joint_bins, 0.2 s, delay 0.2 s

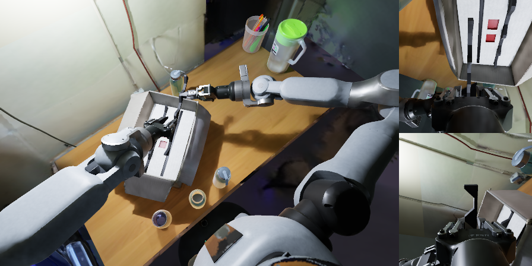R joints -139 -9 75 107 146 -16 -23, 521 -219 299, 65 73 -20, 7 -32 -94, 27. L joints -52 -58 95 -114 55 -14 13, 466 -120 307, 33 -67 -67, 82 55 -14, 33. Camera 147 11 963, 30 -25 -92, -63 -77 0

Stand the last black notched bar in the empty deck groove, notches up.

128 128 128 128 128 128 128 0 131 124 128 131 129 130 128 84
